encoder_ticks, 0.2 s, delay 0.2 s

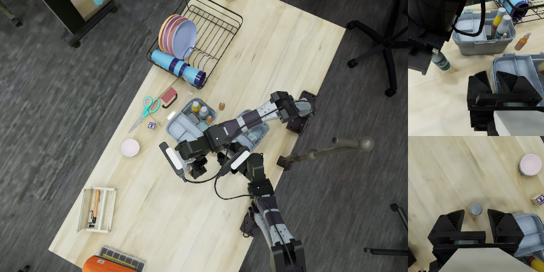R joints 50 129 115 -43 -5 -9, 357 209 111, 27 48 -83, 87 -49 0, 65. L joints -51 52 14 3 -26 -17, 244 77 90, 81 -28 -52, -34 -94 -2, 31. Camera 239 257 1244, 9 -16 -98, -90 -45 -1
2618,3514,3355,1558,1986,1950,65,1465,2642,2207,2080,1747,1859,31

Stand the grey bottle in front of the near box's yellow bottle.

2618,3514,3352,1564,1986,1951,65,1466,2644,2206,2088,1747,1858,30
